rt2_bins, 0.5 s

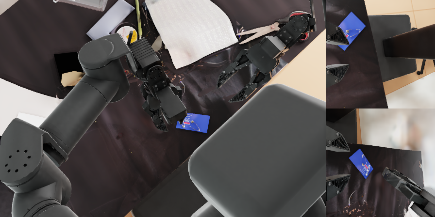R 212 -172 74, -6 83 -55, 100 5 -3, 45. L 230 -7 69, -50 8 -86, 15 99 0, 38. Camera 138 91 1028, 14 -11 -98, -60 -80 0

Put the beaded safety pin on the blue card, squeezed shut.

0 128 128 128 128 128 128 148 133 133 133 129 129 137 114
